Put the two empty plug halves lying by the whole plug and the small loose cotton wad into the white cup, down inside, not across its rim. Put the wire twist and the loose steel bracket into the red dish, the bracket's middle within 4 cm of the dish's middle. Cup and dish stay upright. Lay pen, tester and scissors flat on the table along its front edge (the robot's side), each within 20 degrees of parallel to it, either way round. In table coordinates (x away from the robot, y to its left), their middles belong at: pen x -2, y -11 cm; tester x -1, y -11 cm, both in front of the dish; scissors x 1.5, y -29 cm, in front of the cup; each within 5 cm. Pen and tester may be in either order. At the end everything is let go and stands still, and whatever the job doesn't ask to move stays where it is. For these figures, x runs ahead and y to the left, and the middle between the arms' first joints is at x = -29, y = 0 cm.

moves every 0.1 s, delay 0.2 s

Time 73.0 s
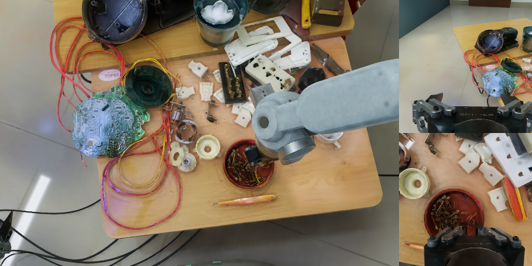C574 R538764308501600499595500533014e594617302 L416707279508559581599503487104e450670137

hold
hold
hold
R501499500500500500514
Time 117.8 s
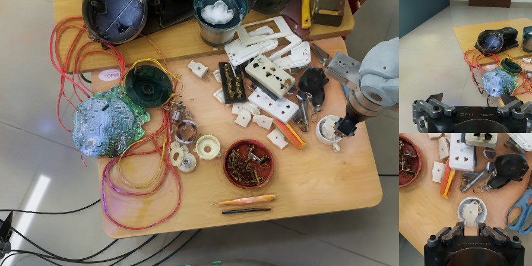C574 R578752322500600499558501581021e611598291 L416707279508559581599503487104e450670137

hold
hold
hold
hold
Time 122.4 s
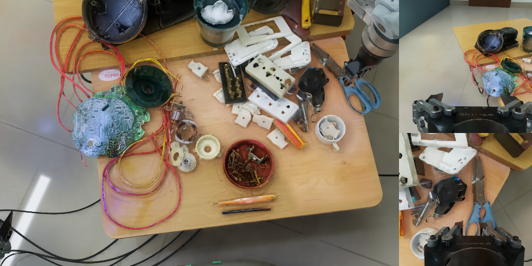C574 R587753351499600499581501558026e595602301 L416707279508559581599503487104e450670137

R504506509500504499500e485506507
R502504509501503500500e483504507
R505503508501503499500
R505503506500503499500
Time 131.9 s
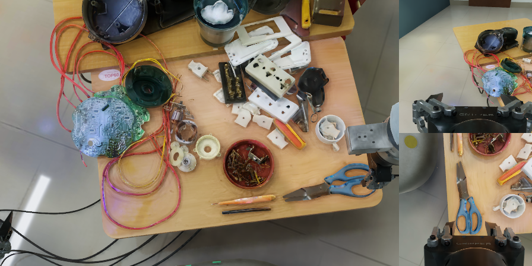C574 R582737298501600500493500600054e608575283 L416707279508559581599503487104e450670137

hold
hold
hold
hold
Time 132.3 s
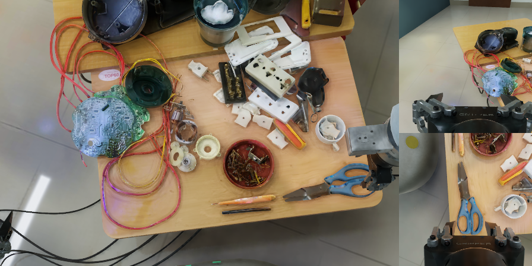C574 R581737297501600500493500600054e610576282 L416707279508559581599503487104e450670137

hold
hold
hold
hold
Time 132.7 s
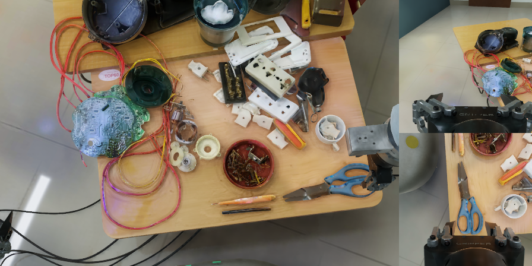C574 R582737297501600500493500600054e610576282 L416707279508559581599503487104e450670137

hold
hold
hold
hold
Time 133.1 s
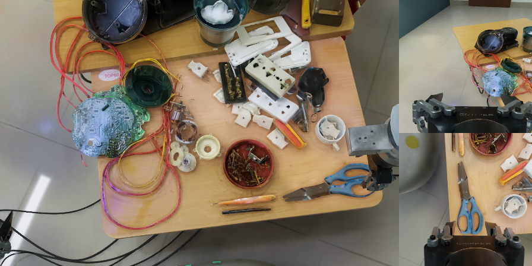C574 R582737297501600500493500600054e610576282 L416707279508559581599503487104e450670137

hold
hold
hold
hold
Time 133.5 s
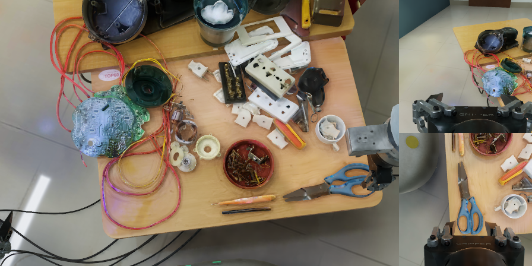C574 R582737297501600500493500600054e610576282 L416707279508559581599503487104e450670137

done
